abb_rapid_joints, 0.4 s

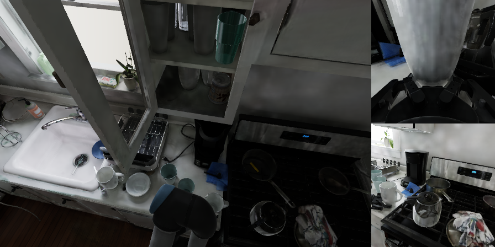R joints -189 -43 146 -261 -129 14, 429 -89 20, 62 -73 -29, -77 -64 0, 78. Camera 148 5 1131, 59 12 -80, 20 -98 0
MoveAbsJ [-189.0,-43.4,146.3,-260.8,-128.7,14.4], vmax, fine, tool0;
g_MoveTo 77.9;

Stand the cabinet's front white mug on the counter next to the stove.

MoveAbsJ [-189.0,-42.3,146.0,-261.5,-128.7,14.4], vmax, fine, tool0;
g_MoveTo 38.3;
